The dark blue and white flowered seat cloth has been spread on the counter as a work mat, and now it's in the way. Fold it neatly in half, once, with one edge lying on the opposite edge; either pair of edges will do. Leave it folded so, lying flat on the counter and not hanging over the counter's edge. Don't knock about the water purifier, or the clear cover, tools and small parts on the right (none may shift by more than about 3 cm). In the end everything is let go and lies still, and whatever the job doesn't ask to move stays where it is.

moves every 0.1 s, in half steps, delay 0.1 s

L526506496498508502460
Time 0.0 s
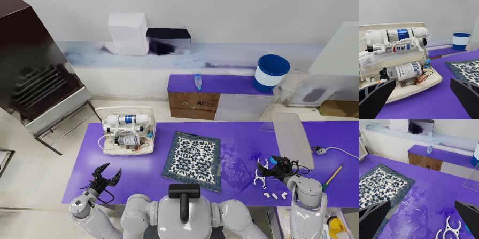C556 R606729336474558577594498534090e600722218 L398758340538526589592500460090e428774235

L550510494497514507460
L585520489495524509462e506470452
L609528485494532511481e502458441
L624540479488536514492
L628538478489540516500
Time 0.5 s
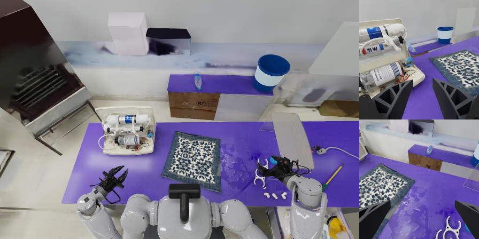C556 R606729336474558577594498534090e600722218 L420763337554534577580506441038e428769229

L628540478491542516500e474456464
L627542480491542518500e454446467
L630550476489546518500
L628550476489548518500
L624552479489548518500e399464536
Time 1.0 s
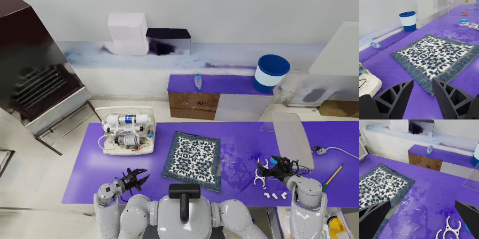C556 R606729336474558577594498534090e600722218 L452775332572550549550511414038e417761228

L622554479491552518500e380464567
L619566472487556520500
L614566478490556522500
L604570482492558524500
L595574486494560525500
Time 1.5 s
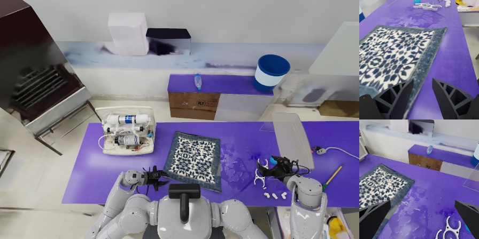C556 R606729336474558577594498534090e600722218 L482792326575565507505505400038e395758253

L576568495496554523500
L569564500495550521500e539548658
L554544509500528510500
L540526511504508501500
L519516503
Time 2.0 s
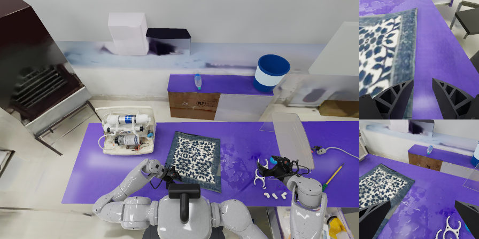C556 R606729336474558577594498534090e600722218 L497806325564575483474500403038e396764283

L508504499
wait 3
L502502502
L505504503
L505504505
L505504505
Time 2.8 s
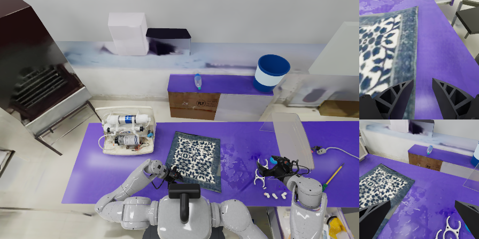C556 R606729336474558577594498534090e600722218 L498808325564575483474500403038e397765284

L505504503e494490511
L504504501e492488512
L499506504
L501506504
L503506504
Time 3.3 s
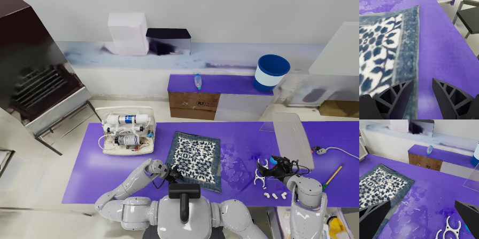C556 R606729336474558577594498534090e600722218 L499809326564575483474500403038e397765286

L504506501
L502506502
L502506502500498500500
L503508504
L504508499
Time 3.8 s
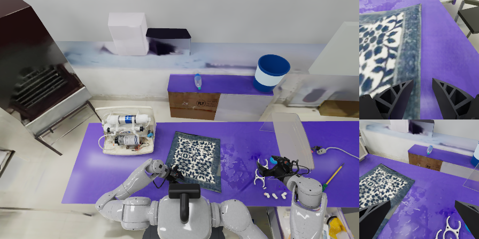C556 R606729336474558577594498534090e600722218 L500810327565575483475500403038e397765286

L504508499
L502508500e497494505
L500508500e494494503
L498508500
L500508502
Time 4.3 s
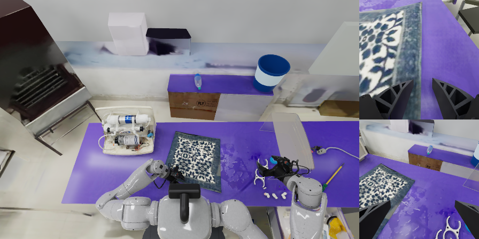C556 R606729336474558577594498534090e600722218 L500812327565574483475500403038e398765287

L500508502
L500506502
L500506500
L502508500
L502508498
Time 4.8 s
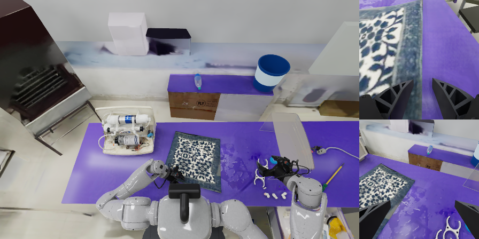C556 R606729336474558577594498534090e600722218 L500813327564575483475500403038e398765287

L500508498
L500508498
L500510498
L502510498
L500508498
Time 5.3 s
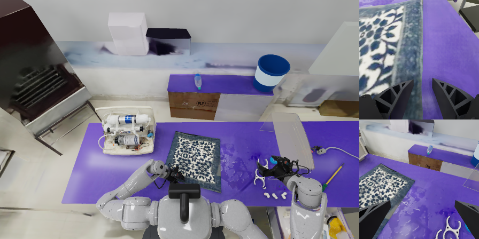C556 R606729336474558577594498534090e600722218 L501815327565574484475501403037e398766287

L500500500
hold
hold
hold
L500502500500500500462
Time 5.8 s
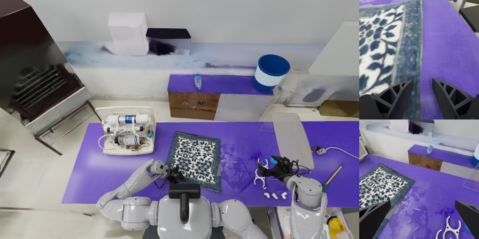C556 R606729336474558577594498534090e600722218 L501815327565574483475500403037e398766287

L500502500500500500462
L500502500500500500477
L500502500500500500491
L500500500500500500491
L500500500500500500491
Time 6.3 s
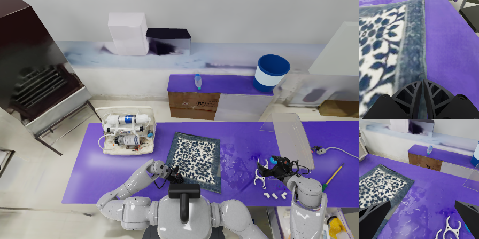C556 R606729336474558577594498534090e600722218 L501815328565575483475500403009e398765287

L500482500
L500462500
L501430508
L502412512
L505398528504500497491
L506396535506500497491
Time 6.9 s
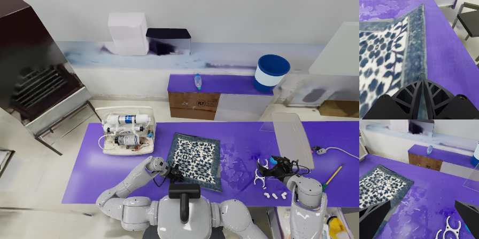C556 R606729336474558577594498534090e600722218 L501798329564574482475498403009e398763293

L513398553510500496491
L517402562510500496491e510464580
L519414578510500496491e515456587
L519428590512500500491
L525446599510500498491
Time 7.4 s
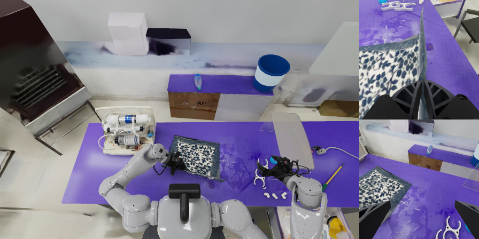C556 R606729336474558577594498534090e600722218 L505777345566574487475505403009e402756309

L528458605512500498491
L528480607510500498491e533462561
L530494604510500496491e532460555
L526512605510498498491
L527520601510498498491
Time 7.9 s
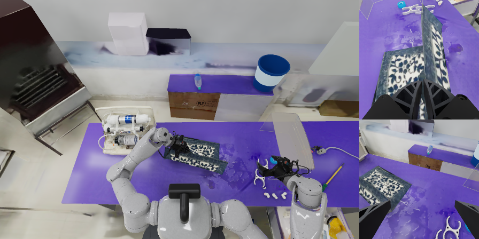C556 R606729336474558577594498534090e600722218 L512774371568573493475514404009e412750324

L527536597510500498491
L526544593510500496491
L525554587510498496491
L524560583510498496491e551494526
L523566577510500498491e555494523
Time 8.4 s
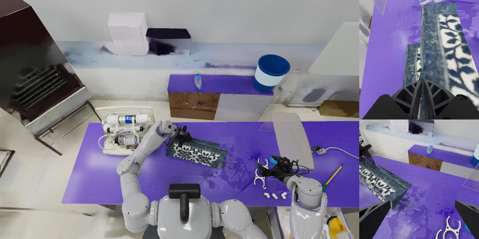C556 R606729336474558577594498534090e600722218 L518787395570572501476524406009e426750332

L521568576510500498491
L520570572510498496491
L520570570510498496491
L518560558510500498491
L518548548508500499491
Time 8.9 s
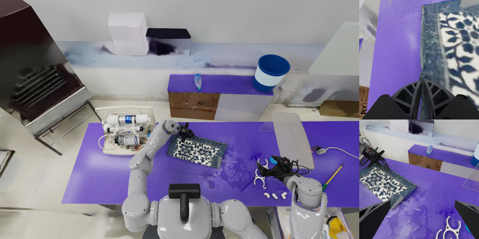C556 R606729336474558577594498534090e600722218 L522806413571570507476534409009e442748336

L514534536506498499491
L511524527504498499491
L507508515
L503498508
L501496504
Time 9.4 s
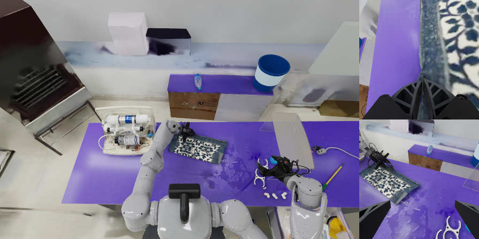C556 R606729336474558577594498534090e600722218 L524811418572569510477537410009e456743339

Le494504499
Le492506499
Le492506499
Le492506499
Le492506499
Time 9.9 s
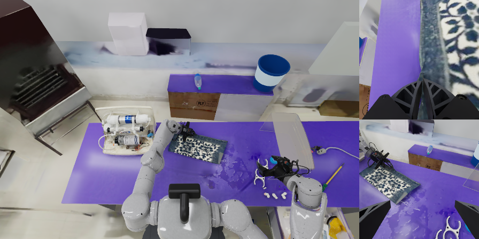C556 R606729336474558577594498534090e600722218 L524811419572569510477537410009e456743339

Le492506499
L500494500500500500529e486508498
L500488500500500500529e479510497
L496470499500500500521
L491456497
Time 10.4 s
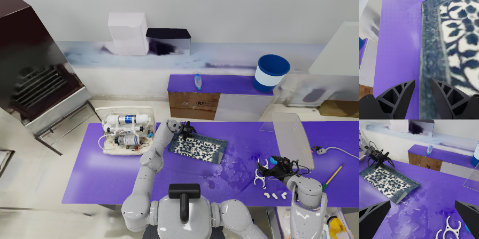C556 R606729336474558577594498534090e600722218 L525808419572569510477537410036e451744338

L469424487
L449402474
L434416471
L432442469
L456476481
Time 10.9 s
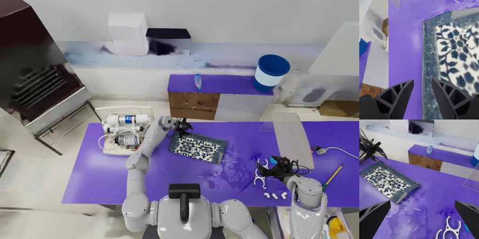C556 R606729336474558577594498534090e600722218 L514788412572569510476537410037e434746336

L481494495
hold
hold
hold
hold
hold
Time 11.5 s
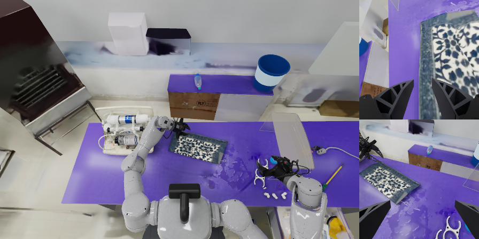C556 R606729336474558577594498534090e600722218 L512787412572569510477537410037e429747335

hold
hold
hold
hold
hold
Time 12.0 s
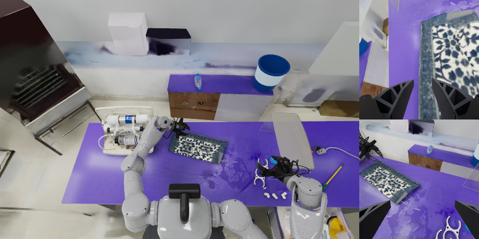C556 R606729336474558577594498534090e600722218 L512787412572569510477537410037e429747334

hold
hold
hold
hold
hold
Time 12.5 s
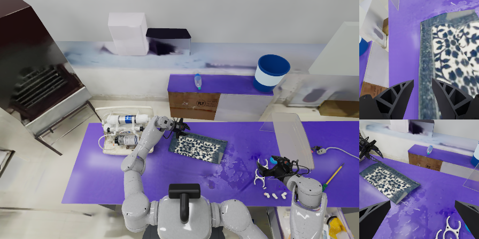C556 R606729336474558577594498534090e600722218 L512787412572569510477537410037e429747334

hold
hold
hold
hold
hold
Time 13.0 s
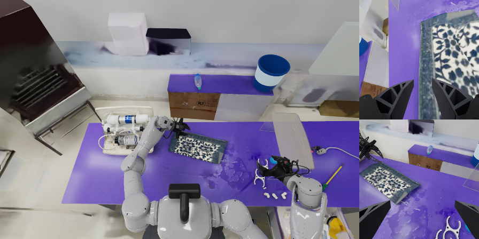C556 R606729336474558577594498534090e600722218 L512787412572569510477537410037e429747334

done
